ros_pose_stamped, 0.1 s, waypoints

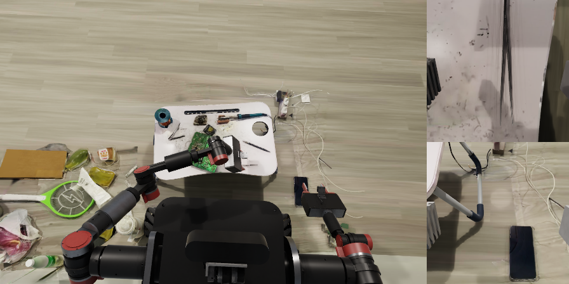R 307 -394 118, 77 2 -64, 1 -100 -2, 70. L 426 -96 60, 4 -45 -89, -100 -9 -1, 70. Camera 40 34 1248, 37 0 -93, 4 -100 1
right_pose: {position: {x: 0.3067, y: -0.3938, z: 0.1176}, orientation: {x: -0.905, y: -0.002, z: -0.424, w: 0.011}}
right_gripper: {position: 0.0700}
left_pose: {position: {x: 0.4265, y: -0.0962, z: 0.0597}, orientation: {x: 0.717, y: -0.658, z: 0.172, w: 0.154}}
left_gripper: {position: 0.0700}

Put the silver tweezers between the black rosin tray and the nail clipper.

right_pose: {position: {x: 0.3069, y: -0.3940, z: 0.1178}, orientation: {x: -0.905, y: -0.002, z: -0.425, w: 0.011}}
left_pose: {position: {x: 0.4240, y: -0.1111, z: 0.0398}, orientation: {x: 0.721, y: -0.661, z: 0.155, w: 0.135}}
